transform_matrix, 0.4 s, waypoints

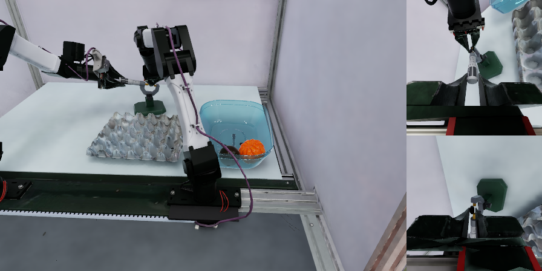R 507 -67 127, 57 -8 -82, -82 -13 -55, 12. L 472 43 145, 27 -94 -23, -75 -6 -65, 24. Camera -552 -333 565, 84 5 -55, 5 -100 0
right matrix: 0.069 -0.821 0.566 0.507 -0.988 -0.135 -0.075 -0.067 0.138 -0.554 -0.821 0.127; gripper: 0.012
left matrix: -0.601 -0.754 0.266 0.472 -0.344 -0.056 -0.937 0.043 0.722 -0.654 -0.226 0.145; gripper: 0.024

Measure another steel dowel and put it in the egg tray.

right matrix: 0.080 -0.830 0.552 0.503 -0.990 -0.133 -0.055 -0.064 0.119 -0.542 -0.832 0.124; gripper: 0.000
left matrix: 0.339 -0.898 0.282 0.470 -0.137 -0.343 -0.929 0.046 0.931 0.276 -0.239 0.144; gripper: 0.000
